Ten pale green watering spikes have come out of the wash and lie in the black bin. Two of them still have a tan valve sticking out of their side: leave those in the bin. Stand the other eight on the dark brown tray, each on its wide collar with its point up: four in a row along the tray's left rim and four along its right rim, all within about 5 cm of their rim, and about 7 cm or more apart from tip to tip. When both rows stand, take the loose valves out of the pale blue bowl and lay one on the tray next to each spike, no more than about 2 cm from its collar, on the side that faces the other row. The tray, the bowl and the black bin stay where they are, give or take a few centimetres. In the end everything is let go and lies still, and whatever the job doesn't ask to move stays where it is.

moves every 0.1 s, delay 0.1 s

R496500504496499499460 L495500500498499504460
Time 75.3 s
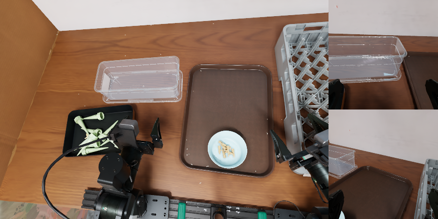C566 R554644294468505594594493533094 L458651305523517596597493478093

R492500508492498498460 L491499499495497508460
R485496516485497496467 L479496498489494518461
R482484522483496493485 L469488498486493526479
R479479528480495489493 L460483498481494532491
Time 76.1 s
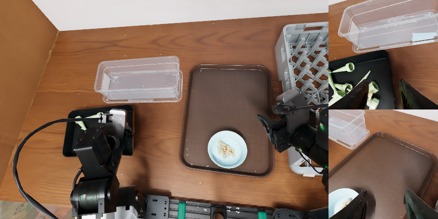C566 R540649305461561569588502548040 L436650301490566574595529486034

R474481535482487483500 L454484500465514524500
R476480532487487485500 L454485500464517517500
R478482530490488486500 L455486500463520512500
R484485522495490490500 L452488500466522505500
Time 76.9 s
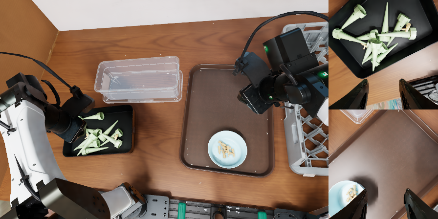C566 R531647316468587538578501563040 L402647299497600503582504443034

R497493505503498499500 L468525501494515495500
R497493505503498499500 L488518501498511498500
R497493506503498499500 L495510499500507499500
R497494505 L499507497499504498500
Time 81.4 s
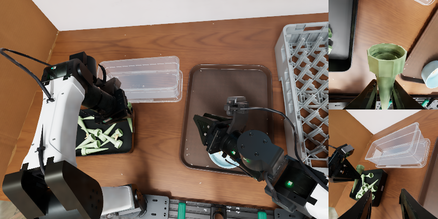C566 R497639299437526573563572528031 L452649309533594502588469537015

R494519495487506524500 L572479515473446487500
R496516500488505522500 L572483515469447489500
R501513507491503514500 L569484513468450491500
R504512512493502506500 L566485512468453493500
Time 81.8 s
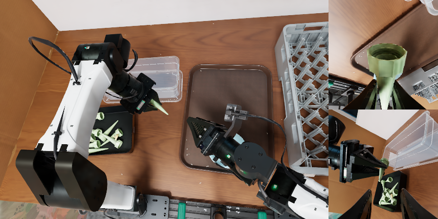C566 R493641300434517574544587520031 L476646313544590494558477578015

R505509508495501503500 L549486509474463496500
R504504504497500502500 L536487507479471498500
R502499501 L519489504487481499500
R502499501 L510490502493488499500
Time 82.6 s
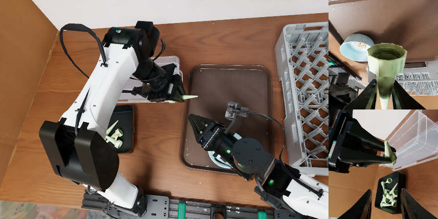C566 R494643302435519574544589515031 L489644316550586487526499596015

L503494501
L502496500
L501498500
hold
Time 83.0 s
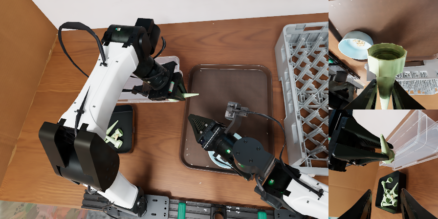C566 R494643302435519574543589515031 L490643316550586488525499597015

hold
hold
hold
hold
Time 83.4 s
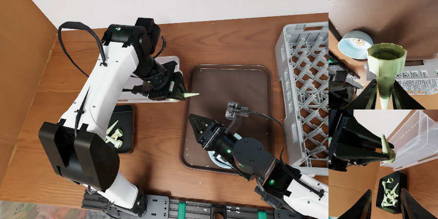C566 R494643302435519574543589515031 L490643316550586488525499597015

hold
R500498514499501494500
R500495528497502489500
R499486540499502491500
R497482544501499494500
R497492533501498495500
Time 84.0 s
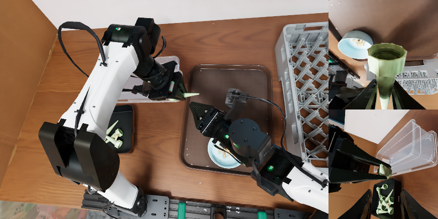C566 R497639314441526576550586509031 L490643316550586488525499597015

R496498522500496496500
R494501510500496497500
R494503505500497497500
R494504502500497497500
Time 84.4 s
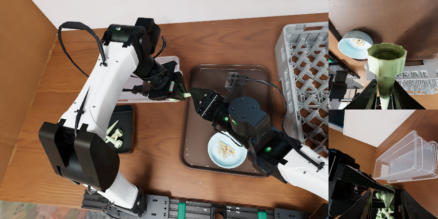C566 R497638319440527575551586510031 L490643316550586488525499597015

R495504502500498497500
R496503502500498497500
R496503503501499497500
R497502502501499498475
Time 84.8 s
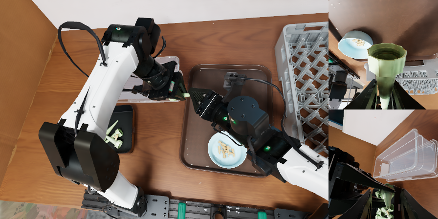C566 R496639319439528574552585510031 L490643316550586488525499597015

R499502501501499499475
R499499500501500500490
hold
hold
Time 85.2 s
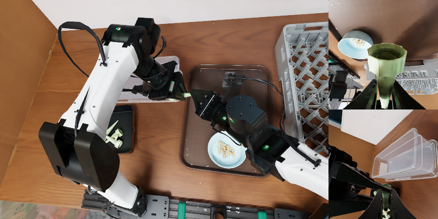C566 R496639319439529574553584510007 L490643316550586488525499597015

hold
L500500500500500500529
L500500500500500500529
L500500500500500500515
hold
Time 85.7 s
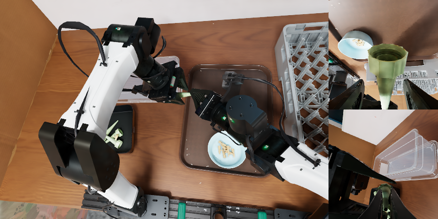C566 R496639319439528574553584511007 L490643316550586488525499597043

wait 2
R509506501499500498500 L488487502
R517511501499500495500 L476474504
R516516518500499482500 L455485509510504503500
R512520532500497469500 L437504513518508505500
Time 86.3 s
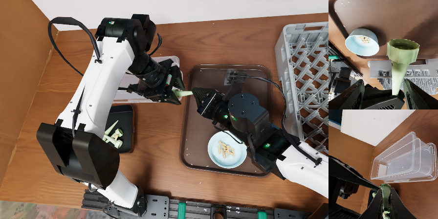C566 R499643321442534574558581509007 L485637316550586487525500597043

R504514549502493462500 L425520506520512510500
R500509557503490459500 L421524500521515513500
R500512558502486458500 L421525498519517515491
R500515557501484458500 L420527497517519517491
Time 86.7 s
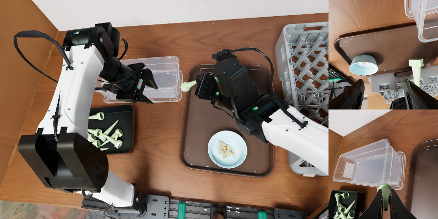C566 R500649338457560567586550510007 L462644319543590499532486594039

R502522555500482460500 L420528496514520518500
R503528555499481461500 L420528495512520519500
R506538551498482467500 L420527494509521520500
R506545547498484472500 L420529493506521520500
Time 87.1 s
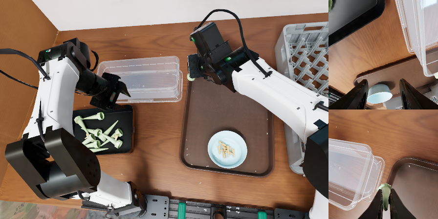C566 R499659356472578556595516526007 L438652321530595508547478585035

R507541534498488479500 L419531493502522520500
R507534523498491484500 L419534492498522520500
R507517511499494490500 L419531492495520517500
R506506506501497494500 L418524494495518515500
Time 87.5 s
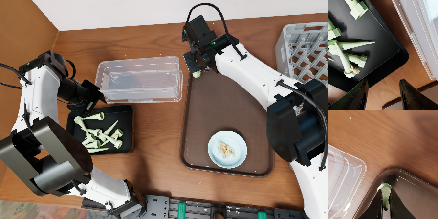C566 R499671365479584550593500537007 L414661321515599506564485576035

R507502503500499497500 L416516498496516514500
R507503502 L416512499496516513500
R506503502 L437519497497513510500
R506504501 L458528494497510507500
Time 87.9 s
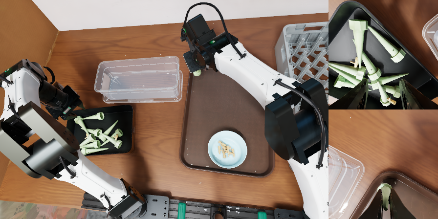C566 R500670365480584551592499539007 L390667323506600503573493568035

R505505500 L479522493497506505500
R504505500 L489514491497504503500
R502504500 L493509489496502502500
R501503499 L494508489496501501500
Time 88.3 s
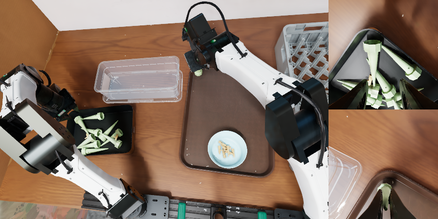C566 R501671365481584550592498539007 L386671324503600504577495564035

L494507489496500501500
L494507490497500501500
L495506491497500501500
L497505494
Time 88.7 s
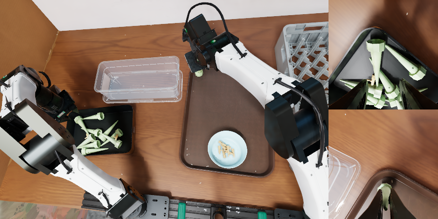C566 R501671365481585550592498538007 L385672322503600501577497564035

L499503497
hold
hold
hold
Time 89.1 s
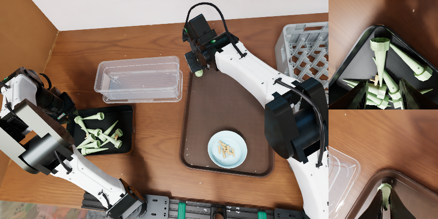C566 R501671365481585550592498538007 L384673321502600500577498563035

hold
R500508500501501500500 L498509499
R500517500 L496518497
R501522498 L498528496
R501521496 L500534496
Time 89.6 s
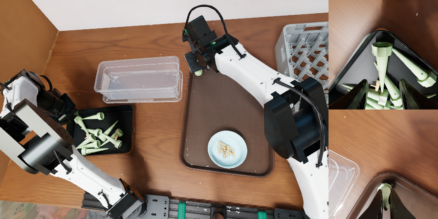C566 R501674366481584551592497538007 L383678321501600502577498564035

R500515497 L502533497
R500512497 L502529498
R501511496 L502520498
R501511496 L501514499
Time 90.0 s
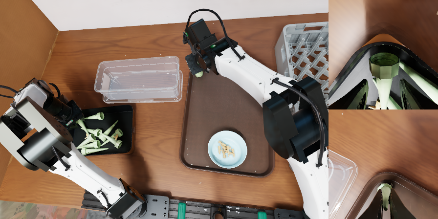C566 R501675366481584552593497538007 L383688320502600501577498564035

R500510497 L501507499
R500509497 L500503500
R500509497
R501509497
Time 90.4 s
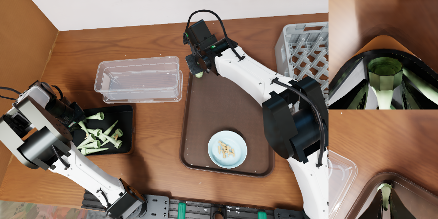C566 R501675367481583552593497538007 L383690320502600500577498564035

R502509496498500499526 L500500501500500500477
R502508496498500499526 L500500501500500500477
R501504498499500499515 L500500501500500500489
R499495502 L500500501500500500495
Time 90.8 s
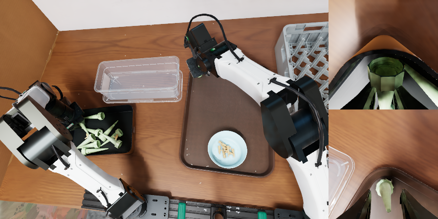C566 R502680365483585550593497538032 L383690320502600500577498564017

R498492503 L500500501500500500495
R499492503 L500500501500500500495
R499480503 L497489505502500502505
R498469503 L494477508504500503500
R496452500504498504500 L496457506503500502500
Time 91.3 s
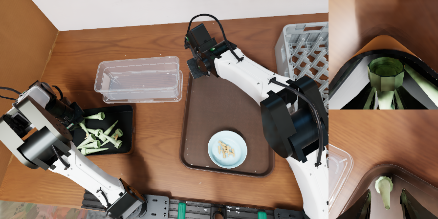C566 R503678364484587547593496538032 L383690320502600500577498564017

R496441496507496506500 L497437505502500502500
R495443477512489513500 L514425506506498500500
R494442462518481519500 L530420507510495499500
R493453447519475521500 L552426508512491495500
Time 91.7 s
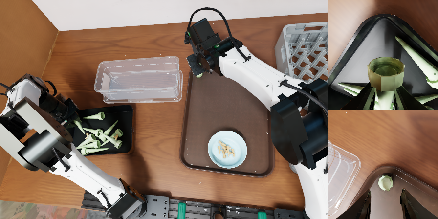C566 R502666360473578556591501542032 L387675316507600495576498565017

R494466440519471519500 L567435512513488491500
R493478438519470516500 L578445511512487486500
R492482437520469515500 L584452505508485483500
R490482437522469514500 L587459502505484481500
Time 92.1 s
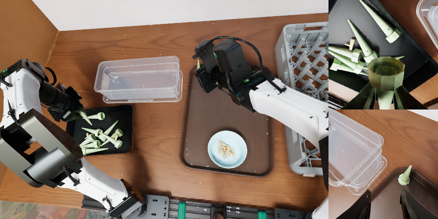C566 R500658343444555562577505564032 L408658318517599504570486570017

R490482436523469513500 L589462502503484480500
R489484436525469511500 L591465500500484479500
R489486436526470509500 L592468498497483478500
R488487440525472507500 L593472496494483477500
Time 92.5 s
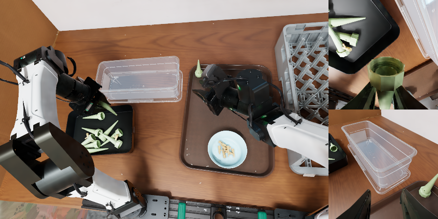C566 R497653326422528556557494582032 L434649319533594505559475577017

R486486445525473506500 L593475494491483477500
R482480460518480504500 L590477492488484478500
R478481472510486501500 L588478492486485479500
R482486481505491500500 L569481492487487483500
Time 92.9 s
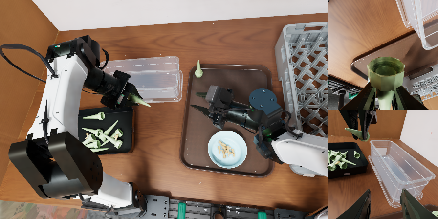C566 R493650315412515545542481589032 L462646318549587499547475585017

R490484489505495501500 L552483493489488486500
R495482494506496501500 L530486495493491491500
R496482495506497502500 L518489496496493493500
R495481495506497502500 L511490497498496495500
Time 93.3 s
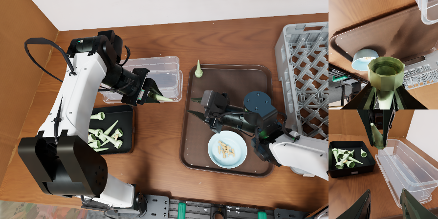C566 R491651313411516543540482590032 L473644317556583496538479590017

R495481496506497502500 L509491497499497496500
R496484497506497502500 L509491496500498496500
R497490498504498501500 L508491496500499496500
R498497498 L507492497501500497500
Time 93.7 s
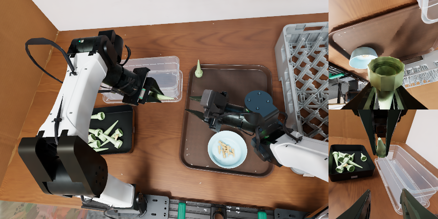C566 R490647312410513542539478590032 L474643317557582496536480591017

R499498498 L505493497
R500498499 L503494498
L501496498
hold
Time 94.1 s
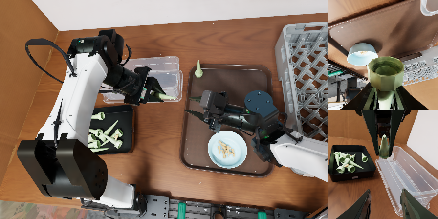C566 R490646312410512541538477590032 L475641316559581497535478591017

hold
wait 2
R489491502501499503500
R478482504503499505500
R470475506502500504500
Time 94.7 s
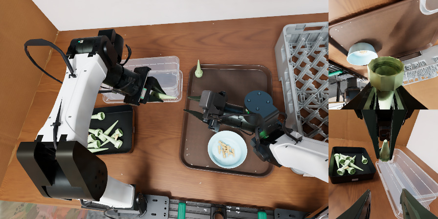C566 R487641311408507539536473589032 L475641316559581497535478591017

R469479508497502502500
R478489510495504500500
R486494511495504500500
R495503511495505499500
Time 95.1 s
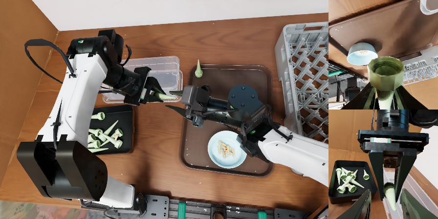C566 R478632311407504537535472590032 L475641316559581497535478591017

R498507509495504499500
R500510508495504499500
R500510507495503499500
R500511507495503499500
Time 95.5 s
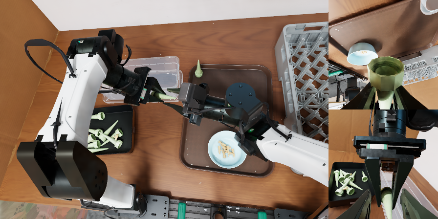C566 R477631312408504538536473589032 L475641316559581497535478591017

R499511507495503499500
R499510506496503499474
R500509504497502499474
R500504502498501499488
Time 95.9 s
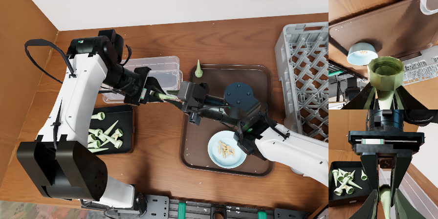C566 R477633314409505540538475589008 L475642316559581497535478591017

R500503501
R500503501
R500503500
R500503500 L500500501500499499527
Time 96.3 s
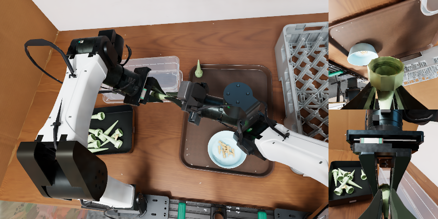C566 R477633314409506540538475589007 L475642316558581497535478591017

R500503500 L500500501500499500527
L500500500500500500514
R500498499
R500497499
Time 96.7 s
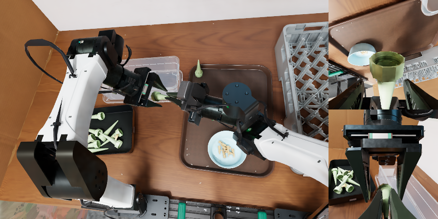C566 R477634314409507541538477589007 L475642316558581497535478591043

R500497499
R510504500499500499500 L487487501
R520510501498502498500 L474475500
R525520516488507488500 L454486500513508505500
R529527530478513479500 L439506500525517510500
R526515544479516476500 L430525490527525516500
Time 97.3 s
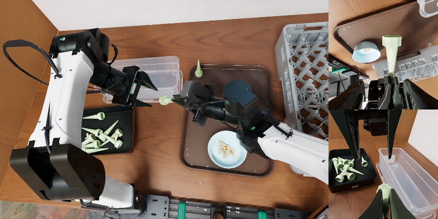C566 R483648317415532541541491591007 L464638314557582501537473589043

R522499554485517476500 L427531483526530519500
R520508557486516473500 L426534480522534521484
R521528555482515469500 L425536479519536522484
R522545552484512471500 L425535479515539523493
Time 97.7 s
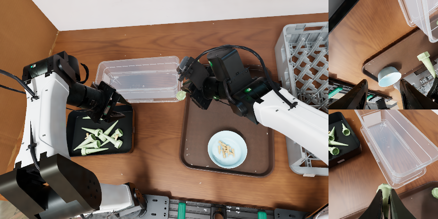C566 R489654331439569538554501584007 L441647309543590510562462569028

R521551552488509475500 L425534477512541524500
R519545540492506481500 L424531476508540522500
R515537529495504486500 L423530474503538519500
R510517518499501492500 L423527474499534515500
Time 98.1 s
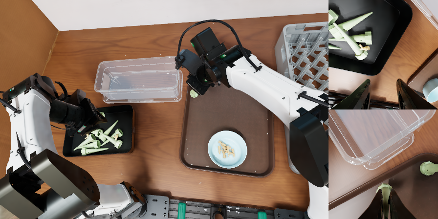C566 R495672342461587529561501579007 L417655304526596511587471541028

R506503512502500496500 L423525474496532512500
R505498508 L445528484497526509500
R505499506 L467531495499522507500
R505500505 L487523498498515503500
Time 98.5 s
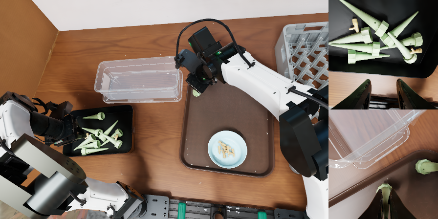C566 R495673344463588530562499579007 L399664299518598506596482519028

R504500504 L497517494496509499500
R504500504 L497511495496505499500
R503501502 L497509496497503499500
R501501501 L497509496497502499500
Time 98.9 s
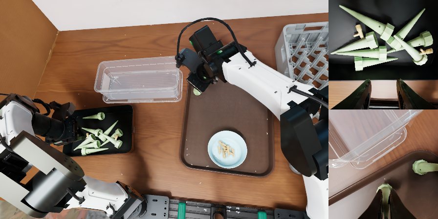C566 R496672345463588531561498579007 L399666299518598504597482514028

R500502500 L497509496497502499500
R500502499 L498508497497502500500
L498505497
L498502498
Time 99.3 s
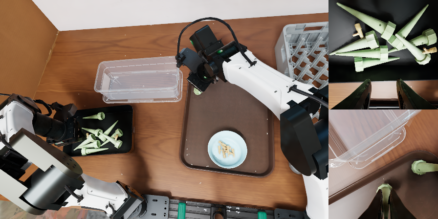C566 R496672345463588531561498579007 L398668298518598502598482512028

hold
hold
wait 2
R500509501 L496501496499500506500
R500517503499501501500 L492501491499501513500
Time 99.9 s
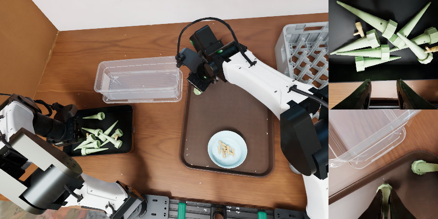C566 R496672345463588531561498579007 L398669298517599501598483511028

R501521503 L488502485497501523500
R503524499 L485498483497501531500
R503518496 L486507485498501524500
R501512496 L488520487497499514500
